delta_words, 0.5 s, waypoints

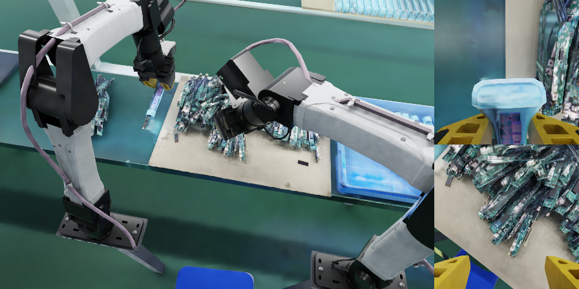R 48 535 384, -20 87 45, 90 -3 45, 59. L -158 579 539, 2 100 5, 98 -1 -20, 25. Camera 718, 0 86 51, 100 0 0

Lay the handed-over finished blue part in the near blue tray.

R left 48 up 1 near 48 tipaway 5 cw 2 tipleft 3 open 1 L right 48 up 18 near 55 tipaway 1 ccw 23 tipleft 1 close 17
